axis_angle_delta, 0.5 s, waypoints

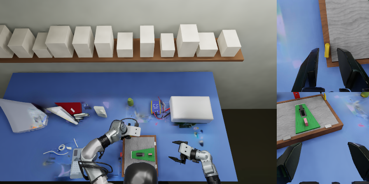R 226 -156 94, 26 82 -50, 95 -31 -1, 75. L 306 80 63, 0 -31 -95, -99 11 -3, 28. Camera 49 15 1095, 46 2 -89, 4 -100 -1

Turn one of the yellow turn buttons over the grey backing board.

right position: 0.0 0.0 0.0; rotation: -0.44 0.84 -0.32 0.1; gripper: 7.5
left position: 0.1 0.0 -2.1; rotation: 0.28 0.29 0.92 1.5; gripper: 2.8
